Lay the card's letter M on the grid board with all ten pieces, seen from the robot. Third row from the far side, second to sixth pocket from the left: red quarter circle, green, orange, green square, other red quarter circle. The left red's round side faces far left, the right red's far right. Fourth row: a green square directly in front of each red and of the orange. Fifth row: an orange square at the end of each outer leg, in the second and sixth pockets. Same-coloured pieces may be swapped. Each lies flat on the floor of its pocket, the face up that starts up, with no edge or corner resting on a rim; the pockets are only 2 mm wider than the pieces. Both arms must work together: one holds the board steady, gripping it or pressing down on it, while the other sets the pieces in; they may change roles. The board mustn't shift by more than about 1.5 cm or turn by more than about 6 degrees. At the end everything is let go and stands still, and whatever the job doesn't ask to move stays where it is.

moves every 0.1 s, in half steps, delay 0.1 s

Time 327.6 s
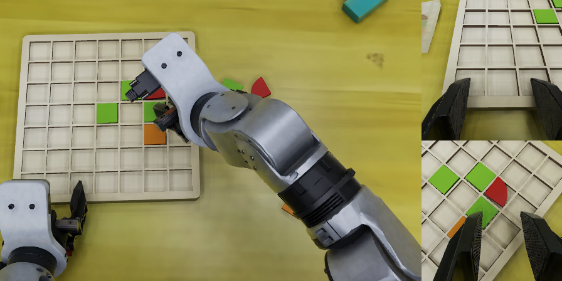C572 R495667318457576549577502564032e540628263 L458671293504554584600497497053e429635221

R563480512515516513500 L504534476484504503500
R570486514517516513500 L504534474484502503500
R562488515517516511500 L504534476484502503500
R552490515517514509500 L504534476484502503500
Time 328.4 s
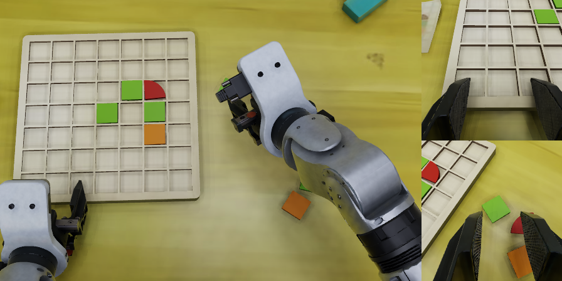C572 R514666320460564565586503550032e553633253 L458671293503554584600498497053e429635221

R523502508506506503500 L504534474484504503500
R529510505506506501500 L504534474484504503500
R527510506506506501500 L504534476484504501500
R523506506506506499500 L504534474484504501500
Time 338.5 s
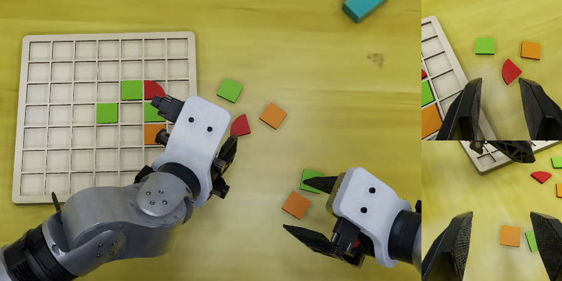C572 R526660284424554535544503590049e575621225 L507664307541560568587497450032e451638255

R520498496 L527496514504504500500
R520498496 L528496516506504499500
R516496499 L522494516506504499500
R516494501 L519492514506504499500
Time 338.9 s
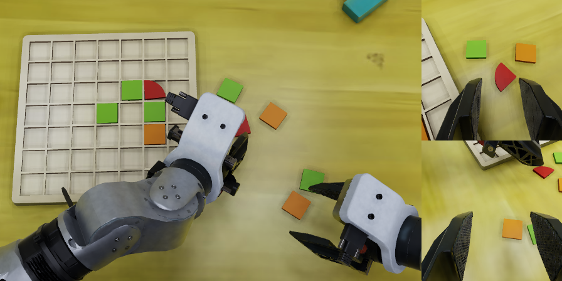C572 R528660283424555535544503590049e575620224 L510666308543560567586497448032e453638256

R514496503 L517496513
R512496503 L517498511
R510496505 L517500511
R510496505 L513494511
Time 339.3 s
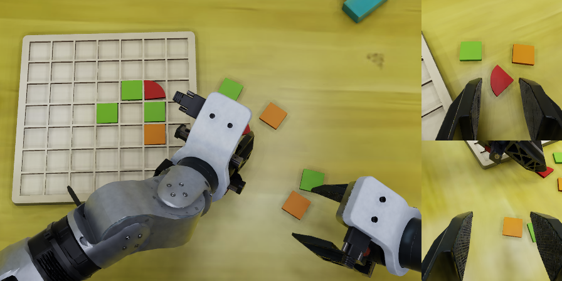C572 R528660282424555535544503590049e576620223 L512668309543560567585497448032e455638257

R510496505 L509490509
R510496505 L507486509
R510498505 L509484509
R510498505 L509484507
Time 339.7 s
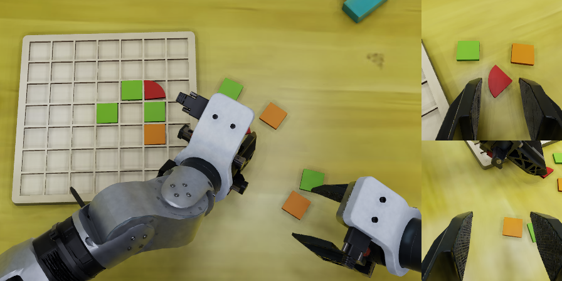C572 R528660282424555535544503590049e576620223 L513669309543560567585497448032e455638257

R510498505 L509484507
R510498505 L509484507
R510498505 L509484507
R510498505 L509484507
R509498505 L507488505
R506500503 L505490506
R504500502 L505490506
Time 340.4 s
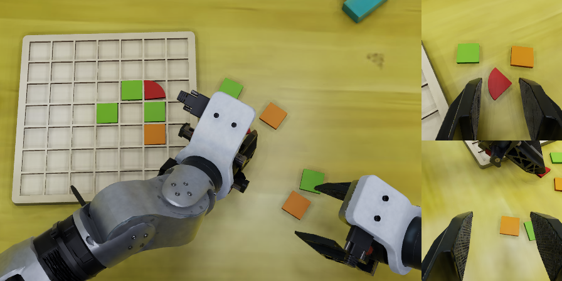C572 R529660283425555536544502590049e576619223 L513668310543559568585497448032e455638257

L504492504
L504494504
L504494504
L502494504
L502494504
L502494504
L502494504
L502494504
L502494504
L502496502
hold
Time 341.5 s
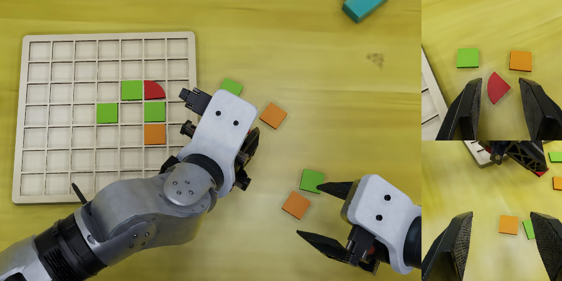C572 R530660283425555536545502589049e576619223 L513667310544559568585498447032e456638257

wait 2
L500518502500502500500
L500536504500504500500
L498538502
L498532498
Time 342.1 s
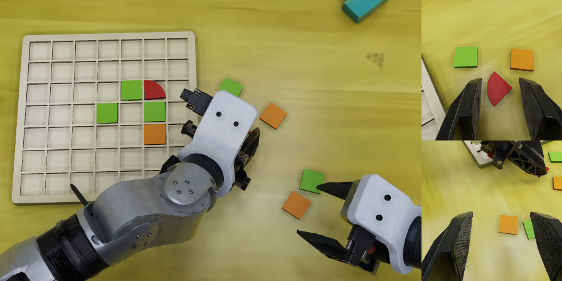C572 R530660283425555536545502589049e576619223 L514671311545559568584498446032e456638257

L498518496
L500510496
L498506496498500500485
L498506498498500500485
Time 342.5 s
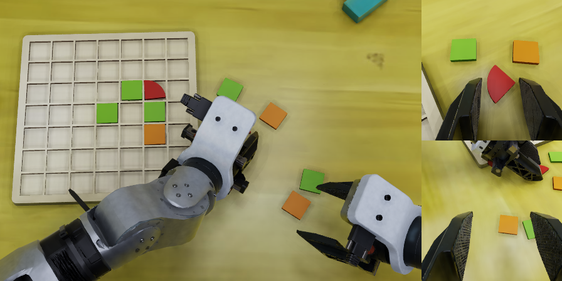C572 R530660283425555536545502589049e576619223 L514672311545558568584498446026e456639256

L498506496498500500492
L498506498498500500495
L498506496498500502495
L498506496498500502495
L498498496498500502505
L498490496
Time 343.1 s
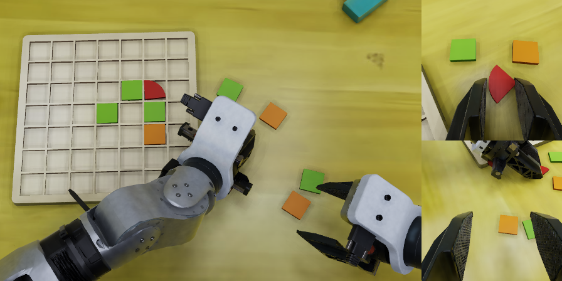C572 R530660283425555536545502589049e576619223 L514672311545558568584498446023e456638256

L500478496
L500466498
L484460501
L468458505496502498500
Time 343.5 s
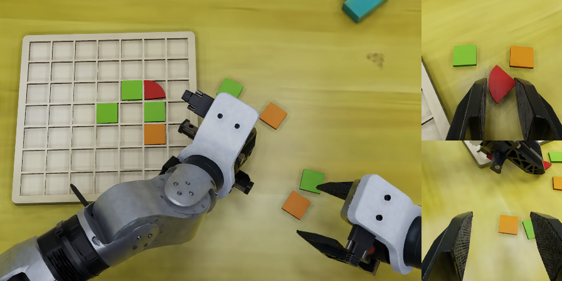C572 R530660283425555536545502589049e576619223 L513668310545559567584499445023e454637257

R485502507500500500510 L445464509492506501500
R469504515500500498510 L434470508490510503500
R463508515500500498506 L436478506490510503500
R453514514 L438482506490510501500
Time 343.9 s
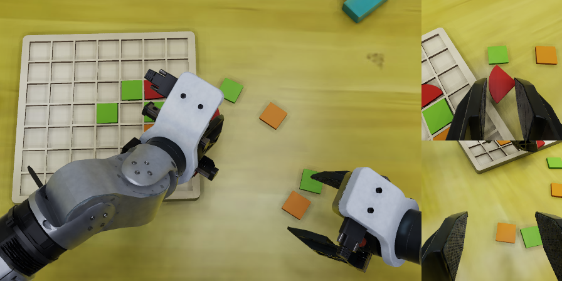C572 R526659285425555537545501590059e575621226 L501663313545563564582501442023e446633259

R444518521496500496500 L433484510490510501500
R436518524495498494500 L425486513490508503500
R434522522493498493500 L425488513490510503500
R432526522493498493500 L421494513488508505500
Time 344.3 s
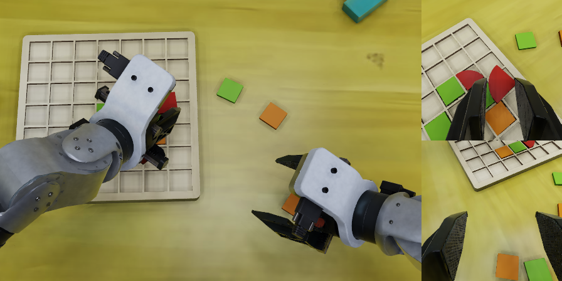C572 R516661291426556536544501590059e571626234 L489661314547567557578499437023e437626258

R432526524495498492500 L417496515490506505500
R436530526495498492500 L415500518493506507500
R438530528495500490500 L417504517492508505500
R448524523497500492500 L429502518494506505500
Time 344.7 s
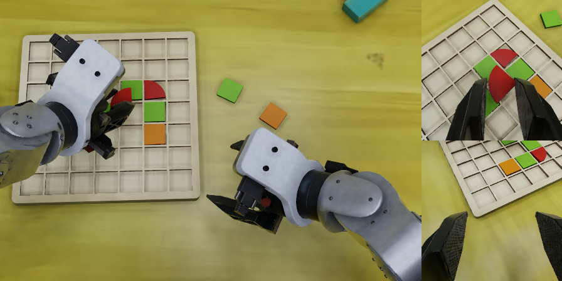C572 R505663295426558534543502590059e565631242 L477661316548572551574498433023e432621258

R452526520497500492500 L429506516495504507500
R450526523497498492500 L427508517495504507500
R446526523499498494500 L425512517497502506500
R456528520499498494500 L435516516
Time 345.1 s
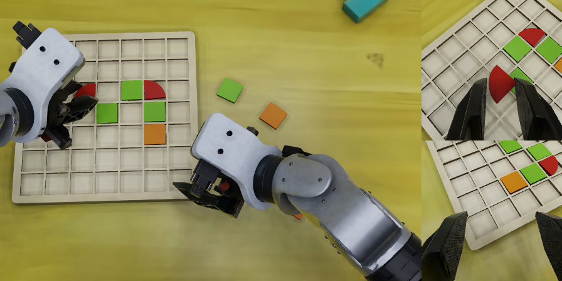C572 R494667300428561533543502590059e556634249 L465664318548576545571497429023e430617258

R471526515 L453516512
R477520510 L465516511
R484516505 L478512504
R486512503 L484506503
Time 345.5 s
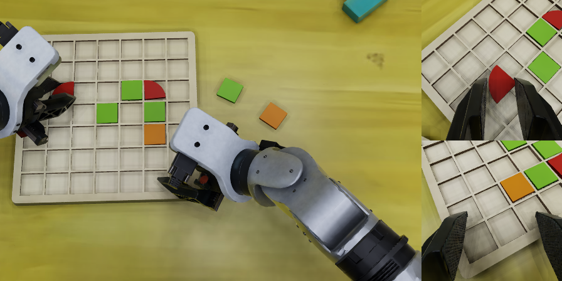C572 R492672302430563533544503590059e552635251 L460667320548576545570498429023e430617257

R492510499 L486500503
R495514492 L486498503
R499520488 L490498503
R501524486 L490498503
